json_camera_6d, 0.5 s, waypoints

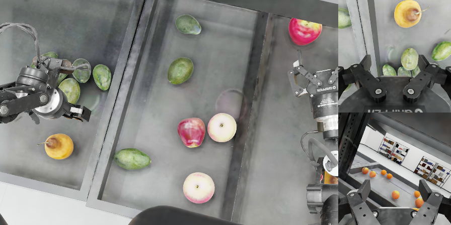R 334 -149 1023, -9 -98 19, 89 -16 -43, 87. L -261 4 1167, 5 20 98, -97 -21 9, 87. Camera 1297, 0 -29 -96
{"right": {"position": [0.334, -0.149, 1.023], "rotation": [-0.447, -0.129, -0.885, 0.890, -0.161, -0.426], "gripper": 0.087}, "left": {"position": [-0.261, 0.004, 1.167], "rotation": [-0.225, 0.956, -0.187, -0.973, -0.212, 0.089], "gripper": 0.087}}

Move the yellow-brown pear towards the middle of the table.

{"right": {"position": [0.334, -0.149, 1.023], "rotation": [-0.447, -0.129, -0.885, 0.890, -0.161, -0.426], "gripper": 0.087}, "left": {"position": [-0.295, 0.064, 1.214], "rotation": [-0.542, 0.785, -0.299, -0.825, -0.565, 0.013], "gripper": 0.087}}
